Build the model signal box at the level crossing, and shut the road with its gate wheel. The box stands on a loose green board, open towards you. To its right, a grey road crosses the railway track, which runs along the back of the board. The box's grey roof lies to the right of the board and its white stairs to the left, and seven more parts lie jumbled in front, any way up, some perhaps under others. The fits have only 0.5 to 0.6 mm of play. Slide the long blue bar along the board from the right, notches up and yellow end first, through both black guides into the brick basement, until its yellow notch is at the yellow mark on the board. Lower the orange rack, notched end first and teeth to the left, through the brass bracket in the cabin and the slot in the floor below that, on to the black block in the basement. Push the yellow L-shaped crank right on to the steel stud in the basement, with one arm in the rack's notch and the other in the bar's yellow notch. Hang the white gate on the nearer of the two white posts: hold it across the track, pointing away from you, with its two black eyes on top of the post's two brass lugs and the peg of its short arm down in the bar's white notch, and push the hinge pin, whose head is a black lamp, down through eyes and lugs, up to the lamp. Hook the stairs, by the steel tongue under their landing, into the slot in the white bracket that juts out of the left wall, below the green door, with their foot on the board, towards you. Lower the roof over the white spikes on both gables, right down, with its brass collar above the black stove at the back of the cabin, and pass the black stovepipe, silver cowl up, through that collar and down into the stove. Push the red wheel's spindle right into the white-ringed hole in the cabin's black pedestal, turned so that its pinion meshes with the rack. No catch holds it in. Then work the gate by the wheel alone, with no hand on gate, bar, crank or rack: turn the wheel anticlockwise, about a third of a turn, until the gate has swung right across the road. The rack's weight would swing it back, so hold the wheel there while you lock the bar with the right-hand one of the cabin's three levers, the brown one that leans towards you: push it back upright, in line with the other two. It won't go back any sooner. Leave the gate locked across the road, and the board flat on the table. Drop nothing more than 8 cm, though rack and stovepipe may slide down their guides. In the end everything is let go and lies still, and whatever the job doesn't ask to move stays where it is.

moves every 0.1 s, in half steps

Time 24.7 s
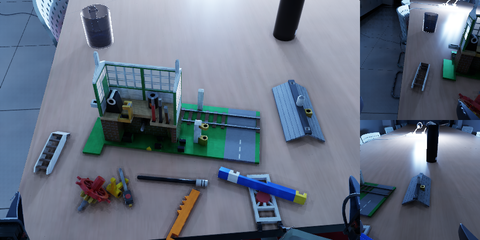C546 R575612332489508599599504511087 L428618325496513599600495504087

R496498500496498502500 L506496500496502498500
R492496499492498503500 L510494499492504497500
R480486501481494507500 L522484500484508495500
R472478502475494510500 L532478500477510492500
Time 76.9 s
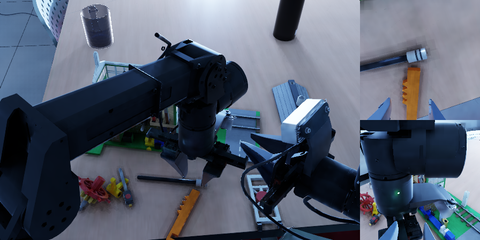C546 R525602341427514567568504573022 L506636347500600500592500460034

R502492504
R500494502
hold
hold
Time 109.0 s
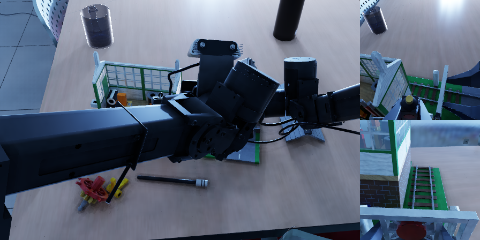C546 R515634393403519514514500599049 L507605374482537591598516513014

L509496513510488475490
L512500523510488475490
L512506527507492480490
L505508518505496490490
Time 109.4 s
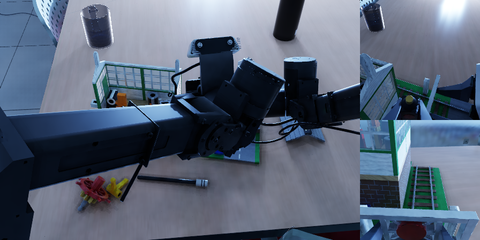C546 R515634393403519514514500599049 L509606378481534592598502519014

L503508516
L505508516
L503510518
L503510516
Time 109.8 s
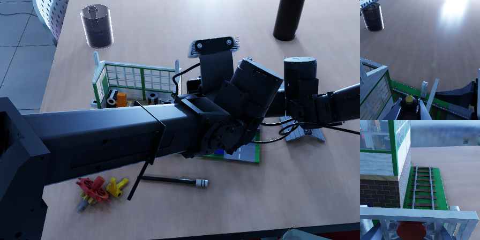C546 R515634393403519514514500599049 L510607381480533592598500521014

L505508512
L507508513
L507510515
L503508510
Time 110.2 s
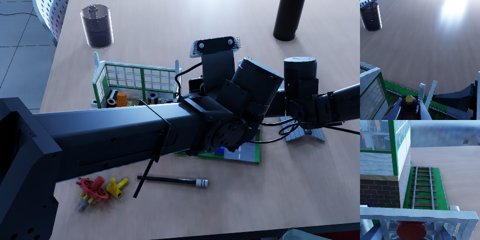C546 R515634393403519514514500599049 L511609383480533592598500521014

L502504506
hold
hold
hold
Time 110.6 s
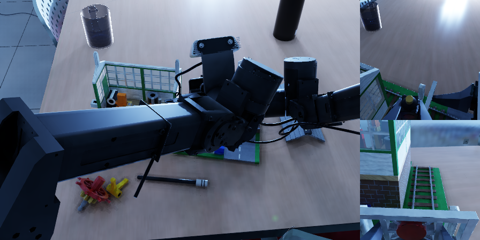C546 R515634393403519514514500599049 L511609383481533592598499521014

hold
hold
hold
hold
